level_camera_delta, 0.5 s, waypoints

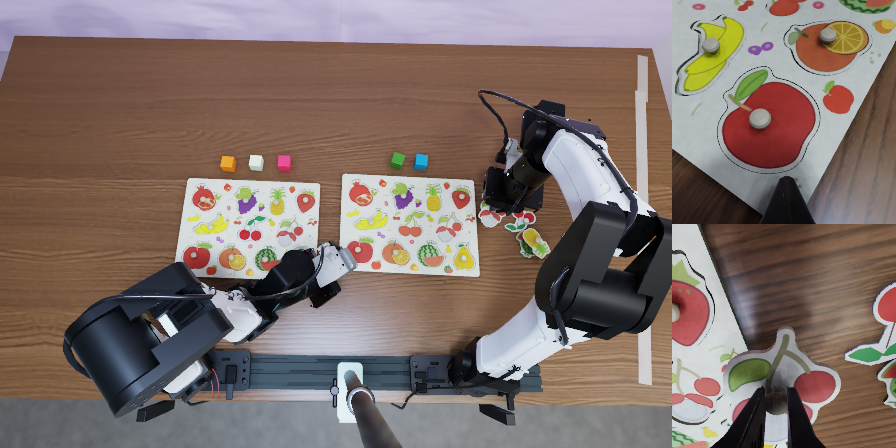R 334 735 258, 0 100 -8, 97 -2 -25, 11. L 23 776 144, 70 58 41, 50 0 -87, 0. Camera 795, 1 96 29, 100 -1 0

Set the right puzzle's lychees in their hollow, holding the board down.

R419521477512497499493 L489517493494499507500
